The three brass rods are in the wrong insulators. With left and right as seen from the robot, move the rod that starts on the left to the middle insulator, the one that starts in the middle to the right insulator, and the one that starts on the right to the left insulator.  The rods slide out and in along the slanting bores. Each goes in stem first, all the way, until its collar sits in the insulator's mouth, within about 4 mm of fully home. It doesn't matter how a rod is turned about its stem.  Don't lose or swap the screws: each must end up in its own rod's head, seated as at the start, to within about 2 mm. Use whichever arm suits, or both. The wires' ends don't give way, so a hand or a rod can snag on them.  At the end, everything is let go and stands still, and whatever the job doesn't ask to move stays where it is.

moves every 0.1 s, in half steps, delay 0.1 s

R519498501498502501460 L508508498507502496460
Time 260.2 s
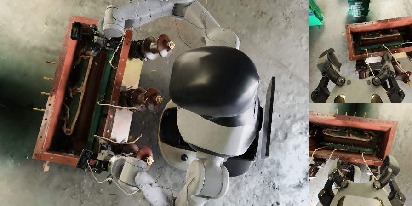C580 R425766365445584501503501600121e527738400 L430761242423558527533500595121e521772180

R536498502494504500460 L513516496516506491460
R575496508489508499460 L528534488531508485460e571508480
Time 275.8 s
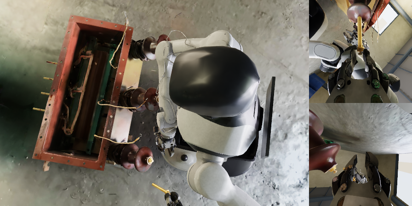C580 R514835240498572430598515513024e519774361 L515797196461540583431427503016e598729175

R506522610462534496500e611502625
R507516608463530502500
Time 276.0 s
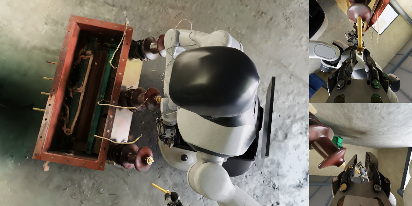C580 R514836251489560421599515498024e529774376 L515797196461540583431427503016e598729175

R506514610468528511500
R513502615477526521500
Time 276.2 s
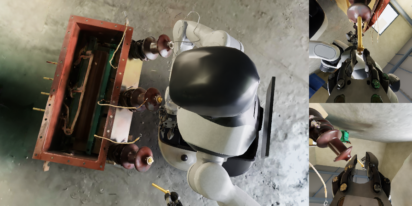C580 R513837262478547415597517485024e540773386 L515797196461540583431427503016e598729175

R515496622485526527500
R519472619498528532500
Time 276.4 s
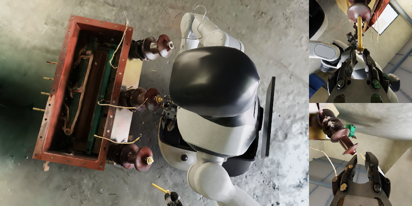C580 R514836274465537414593525473024e548769393 L515797196461540583431427503016e598729175

R522458616510530535500
R522434602516534529500
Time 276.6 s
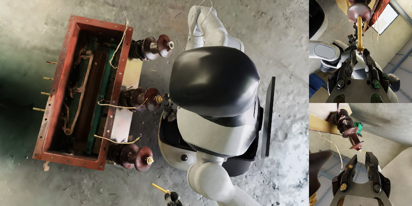C580 R514832287451532419585538463024e556763399 L515797196461540583431427503016e598729175

R518426595521540523500
R500418575519540517500
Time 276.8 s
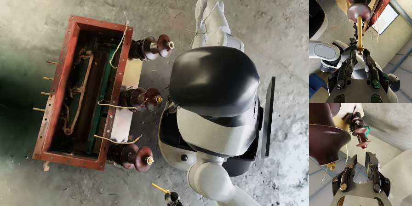C580 R515825298436531430574551455024e563757404 L515797196461540583431427503016e598729175

R486428562518540512500
R480446539510528507500
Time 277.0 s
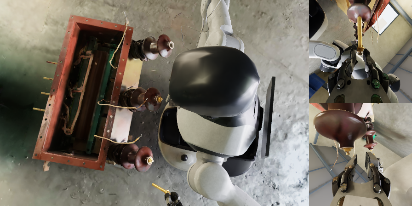C580 R515817306424532443563559449024e567752406 L515797196461540583431427503016e598729175

R483468519507516502500e521492502
R488484510503508503500e516498500
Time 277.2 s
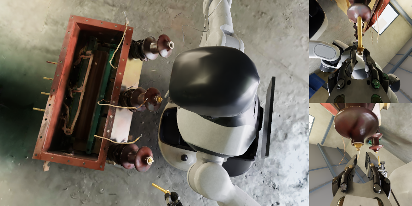C580 R513812310419532451557562446024e569751407 L515797196461540583431427503016e598729175

R500496500
hold
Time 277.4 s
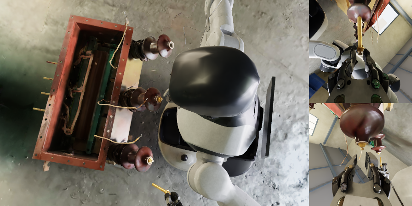C580 R512810311417531453555563445024e570750407 L515797196461540583431427503016e598729175

hold
hold
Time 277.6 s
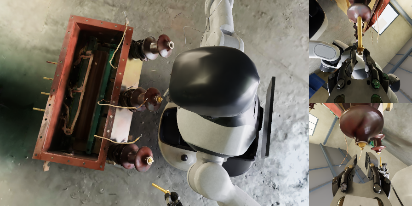C580 R512811311417532453555563445024e570750407 L515797196461540583431427503016e598729175

R494506500501502498500
R489510497503504497500
R482514495505504496500
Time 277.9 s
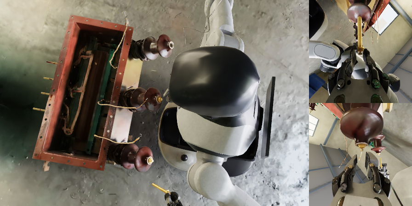C580 R511811311417533455555563445024e570751407 L515797196461540583431427503016e598729175

R478518494507506496500
R481514497506504498500
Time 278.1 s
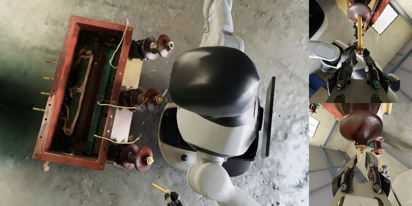C580 R509813311417535457555563445024e569753406 L515797196461540583431427503016e598729175

R486510496
R489510499e512506497
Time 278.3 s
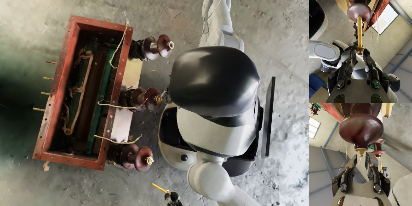C580 R508815310417536459555564446024e569755405 L515797196461540583431427503016e598729175

R491506498e513504496
R498504501
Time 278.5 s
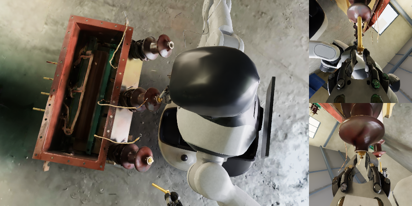C580 R506815310416536458554564446024e569756405 L515797196461540583431427503016e598729175

hold
hold
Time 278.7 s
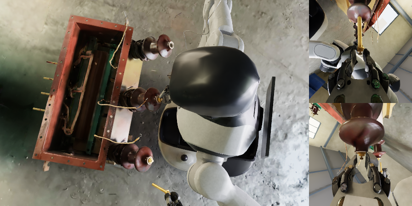C580 R506816310416536459554564446024e570756405 L515797196461540583431427503016e598729175

hold
R500500500499500498477
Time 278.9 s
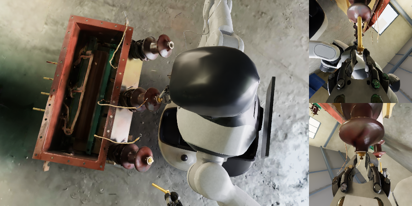C580 R506816310416536459554564446024e570756405 L515797196461540583431427503016e598729175

R500500500499500498477
R498500501500500500485
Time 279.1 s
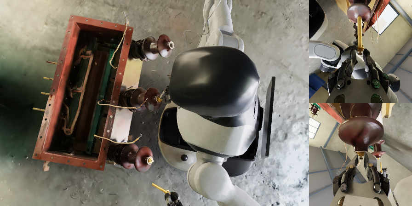C580 R506816310417537458555563446017e570756405 L515797196461540583431427503016e598729175

R498500501501500502485
R500500500501500502485
